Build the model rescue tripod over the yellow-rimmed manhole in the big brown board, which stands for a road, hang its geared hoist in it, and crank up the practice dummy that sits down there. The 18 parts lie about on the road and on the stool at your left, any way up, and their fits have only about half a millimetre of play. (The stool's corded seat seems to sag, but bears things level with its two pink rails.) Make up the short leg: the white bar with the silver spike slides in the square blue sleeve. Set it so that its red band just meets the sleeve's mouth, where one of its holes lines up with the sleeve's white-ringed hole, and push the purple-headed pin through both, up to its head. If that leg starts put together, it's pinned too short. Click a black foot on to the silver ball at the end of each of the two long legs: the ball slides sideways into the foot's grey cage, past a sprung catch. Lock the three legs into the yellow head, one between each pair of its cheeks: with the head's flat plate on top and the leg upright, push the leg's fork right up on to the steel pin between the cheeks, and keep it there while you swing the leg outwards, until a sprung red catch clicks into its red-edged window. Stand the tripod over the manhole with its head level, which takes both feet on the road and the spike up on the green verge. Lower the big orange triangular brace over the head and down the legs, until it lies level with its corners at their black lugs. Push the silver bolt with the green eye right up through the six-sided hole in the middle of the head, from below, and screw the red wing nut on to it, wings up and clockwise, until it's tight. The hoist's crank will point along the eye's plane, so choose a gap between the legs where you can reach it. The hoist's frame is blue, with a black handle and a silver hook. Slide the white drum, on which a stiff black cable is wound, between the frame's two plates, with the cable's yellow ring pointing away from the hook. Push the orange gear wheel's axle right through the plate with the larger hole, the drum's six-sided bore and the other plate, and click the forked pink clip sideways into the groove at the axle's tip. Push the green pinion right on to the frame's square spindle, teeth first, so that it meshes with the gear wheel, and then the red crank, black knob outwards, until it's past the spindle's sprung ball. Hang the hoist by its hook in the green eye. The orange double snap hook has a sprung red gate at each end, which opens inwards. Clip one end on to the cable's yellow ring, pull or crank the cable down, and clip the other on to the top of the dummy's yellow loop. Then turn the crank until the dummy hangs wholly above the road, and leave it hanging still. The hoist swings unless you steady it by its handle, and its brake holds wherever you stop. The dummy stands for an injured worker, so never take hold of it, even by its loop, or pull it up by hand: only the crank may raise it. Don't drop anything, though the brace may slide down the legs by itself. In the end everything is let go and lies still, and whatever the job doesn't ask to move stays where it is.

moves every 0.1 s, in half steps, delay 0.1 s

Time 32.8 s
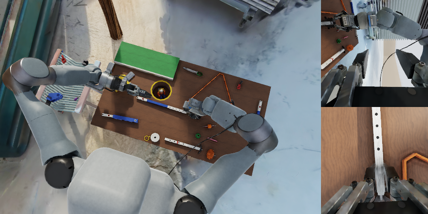C576 R543844327470595509530500595024e588697276 L492771331594513469511401491050e385684324

R500500498500500500505
hold
hold
hold
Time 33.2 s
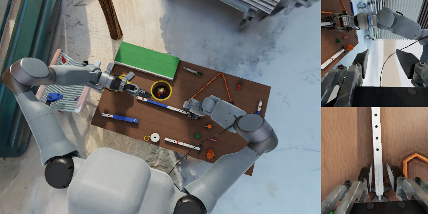C576 R543844327470595510530500595028e588695274 L492771331594513469511401491050e385684324

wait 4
R514474495500502500506
R526448489498504500506
R530438489
R537464478496514498500
R552490464492526496500
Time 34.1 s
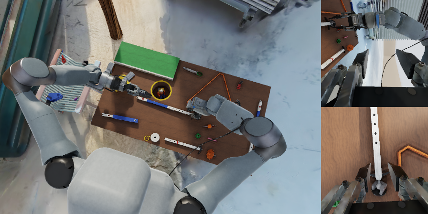C576 R551834324472595510538502592034e593689269 L492771331594513469511401491050e385684324

R545502466492522496500
R543500470494520496500 L475504515510508504506
R551500468492524496500e528502459 L447510530522514507506
R547502470492522496500e524504463 L452508536520510507500
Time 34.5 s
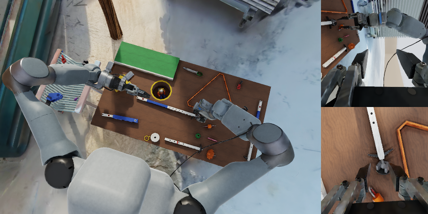C576 R560835318476597509551505586034e597688263 L487773333592518465512402484054e385684324

R541502472494522498500 L452508536520512505500
R545500468494526498500 L443510535524516507500
R545500472494522496500 L454510536520510507500
R545500470492520496500 L453508534520512507500e488500495
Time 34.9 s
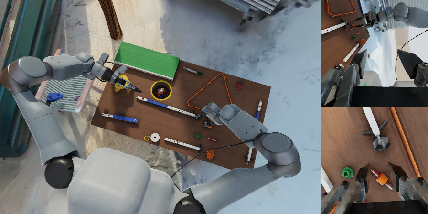C576 R569835311480598508565507576034e601688255 L477774339588527460514406469055e385682323

R551500468492524496500 L443512533522516509500e488504495
R547502472494522496500 L456504536518510505500
R547502472494522496500 L453506534520512505500
R553500470492526496500 L443510535524516507500
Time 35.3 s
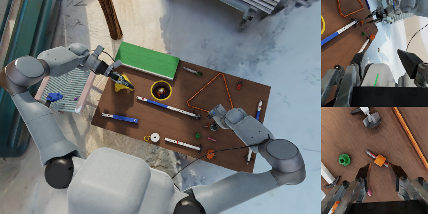C576 R578835306483598506576509564034e604687250 L467777344582537456514412454055e384682322

R547502472492522496500 L453508534520512507500
R551500476494522496500e502488492 L453506534520512507500e488504495
R559500471494526496500e502484492 L443510535522516507500e486508495
R555502474494520494500 L455504534518510503500
